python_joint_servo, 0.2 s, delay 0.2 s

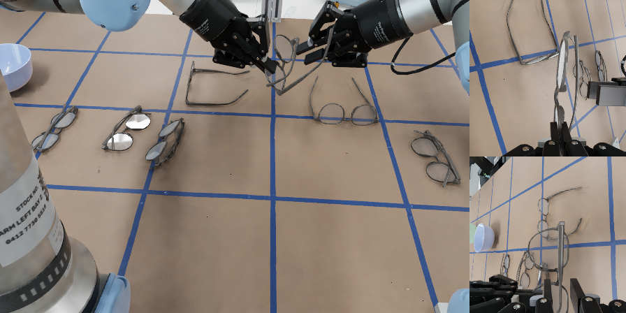R joints 90 -86 130 -160 -43 17, 483 -45 206, 30 73 -62, 4 -66 -75, 21. L joints -93 -97 -120 -49 43 9, 462 22 188, 2 -73 -69, -23 -67 70, 4. Camera -134 47 572, 69 4 -72, 6 -100 1
right.servo_j([1.568, -1.507, 2.270, -2.797, -0.758, 0.296])
right.gripper.move(0.021)
left.servo_j([-1.622, -1.685, -2.097, -0.849, 0.759, 0.149])
left.gripper.move(0.004)

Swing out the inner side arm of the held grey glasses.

right.servo_j([1.602, -1.429, 2.263, -2.912, -0.762, 0.381])
right.gripper.move(0.018)
left.servo_j([-1.622, -1.684, -2.095, -0.849, 0.760, 0.150])
left.gripper.move(0.000)
